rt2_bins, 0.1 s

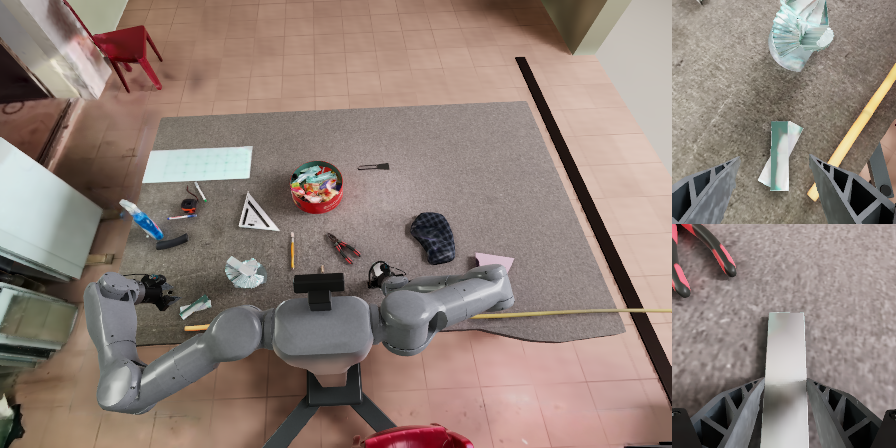R 302 -214 15, 56 10 -82, 18 -98 0, 30. L 213 534 181, 28 -32 -90, -77 -63 -1, 50. Camera -194 -40 1360, 49 0 -87, -5 -100 -2

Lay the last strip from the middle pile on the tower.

0 128 132 142 128 128 128 255 128 128 128 128 128 128 101
